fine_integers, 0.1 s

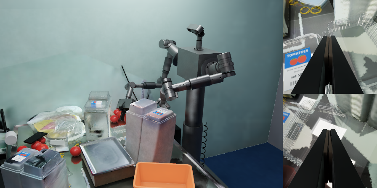R 500 -153 99, 47 51 -72, 49 -83 -27, 0. L 485 -11 99, 77 -11 -63, -18 -98 -6, 0. Camera 976 1617 969, -32 -88 -34, -94 34 0
49982,-15262,9886,-25090,-5552,-8470,0,48482,-1095,9942,27953,-3014,13455,0

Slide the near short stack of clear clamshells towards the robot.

50040,-15133,9638,-25084,-5550,-8438,0,48388,-1083,9629,27979,-2968,13365,0
